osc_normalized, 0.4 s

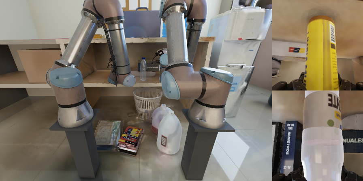R 602 -220 169, 97 -17 -20, 17 98 0, 68. L 598 180 120, 93 17 -31, -17 98 0, 58. Camera -461 3 333, 92 3 -38, 2 -100 -1

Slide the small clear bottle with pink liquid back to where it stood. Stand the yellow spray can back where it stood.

[-0.002, 0.000, -0.018, -0.001, -0.006, 0.000, -0.99, -0.003, 0.002, -0.018, 0.001, -0.010, -0.001, -1.00]
